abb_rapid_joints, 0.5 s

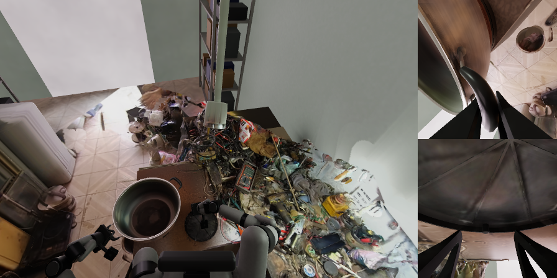R joints -28 28 -62 -95 -100 -30 -50, 437 0 23, 44 11 -89, -21 98 2, 65. L joints 47 37 77 -119 -8 -79 -80, 231 417 189, 53 -21 -82, -58 61 -53, 16. Camera -128 -4 1200, 70 -4 -71, -2 -100 3
T_ROB_R: MoveAbsJ [-28.3,27.6,-62.0,-95.1,-100.0,-30.0,-49.9], vmax, fine, tool0;
T_ROB_R: g_MoveTo 64.7;
T_ROB_L: MoveAbsJ [47.1,37.0,76.9,-119.4,-7.7,-78.7,-79.5], vmax, fine, tool0;
T_ROB_L: g_MoveTo 15.5;

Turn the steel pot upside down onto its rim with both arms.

T_ROB_R: MoveAbsJ [-24.3,35.8,-64.3,-105.3,-99.5,-29.4,-54.0], vmax, fine, tool0;
T_ROB_R: g_MoveTo 66.0;
T_ROB_L: g_MoveTo 0.0;
